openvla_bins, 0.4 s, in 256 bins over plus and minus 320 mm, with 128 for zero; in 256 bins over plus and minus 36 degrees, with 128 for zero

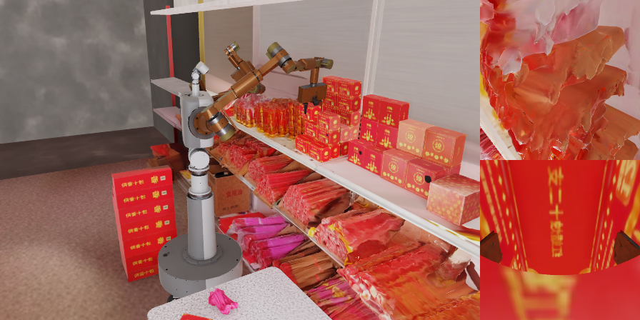R 397 -276 2036, 0 84 54, -92 22 -34, 56. L 91 -515 2480, 63 67 39, 75 -65 -7, 84. Base. Camera 1127, 0 -94 -34

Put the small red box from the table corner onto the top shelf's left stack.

141 132 136 127 128 129 126 128 128 128 128 128 128 255 128 128 128
